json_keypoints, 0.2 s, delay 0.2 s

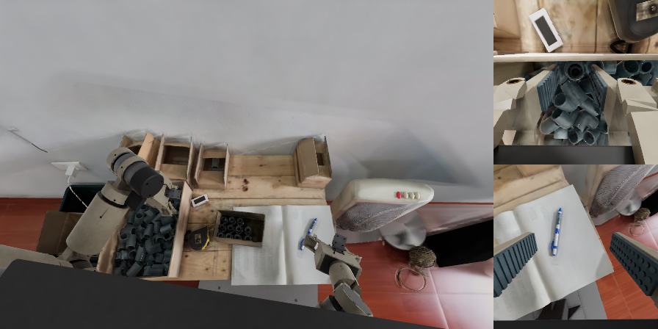R 318 -181 137, 45 -13 -88, -28 -96 0, 76. L 386 300 82, 1 -9 -100, -99 -10 0, 35. Base. Head 8 62. Camera 174 7 831, 46 9 -88, 14 -99 -3
{"right": {"points": [264.1, -165.4, 243.2, 331.8, -135.2, 137.4, 304.8, -226.9, 137.2]}, "left": {"points": [384.4, 311.1, 201.3, 358.4, 297.7, 81.7, 412.9, 303.2, 81.8]}, "base": [0.0, 0.0, 0.000], "head": [0.139, 1.081]}

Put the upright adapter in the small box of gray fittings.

{"right": {"points": [263.9, -165.4, 243.1, 331.7, -135.2, 137.4, 304.8, -227.0, 137.2]}, "left": {"points": [384.2, 310.6, 193.5, 371.9, 298.6, 73.9, 399.2, 301.5, 74.0]}}
